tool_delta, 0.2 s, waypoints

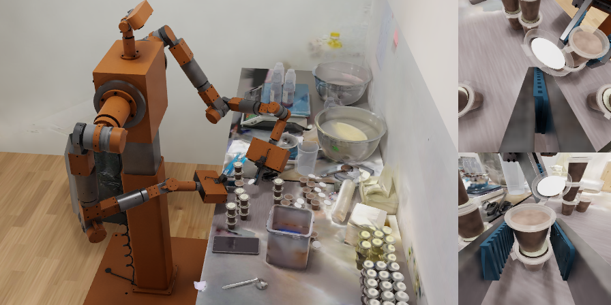R 33 1255 1597, 92 24 30, 31 0 -95, 35. L 107 1238 1607, -39 76 -52, -81 -1 59, 0. Camera 1309, 0 56 83, 100 0 0

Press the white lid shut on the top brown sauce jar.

R500500500500498500490 L525503496500501501500
